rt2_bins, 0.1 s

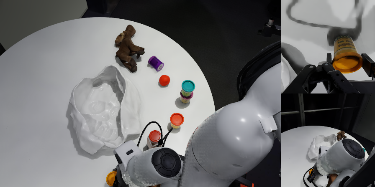R 543 283 49, 43 10 -90, -21 98 1, 51. Camera 391 425 972, 18 -46 -87, -93 -37 0

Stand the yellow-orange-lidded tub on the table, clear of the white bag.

0 128 128 128 128 128 128 206
